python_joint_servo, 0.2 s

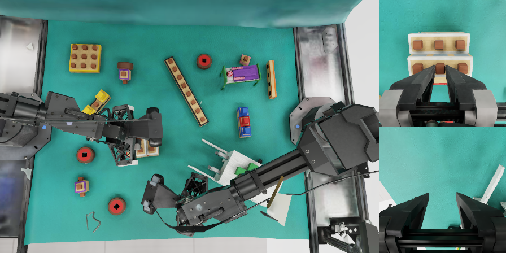R joints 27 30 -7 1 71 43, -217 -57 74, 2 -5 -100, 96 -26 3, 39. L joints -9 1 31 5 43 -19, -47 100 99, 2 -27 -96, -99 -11 1, 13. Camera -145 -12 826, 18 -5 -98, 0 -100 5
right.servo_j([0.470, 0.517, -0.128, 0.009, 1.233, 0.743])
right.gripper.move(0.039)
left.servo_j([-0.162, 0.015, 0.542, 0.084, 0.744, -0.326])
left.gripper.move(0.013)

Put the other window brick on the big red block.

left.servo_j([-0.162, 0.014, 0.553, 0.092, 0.730, -0.339])
left.gripper.move(0.000)
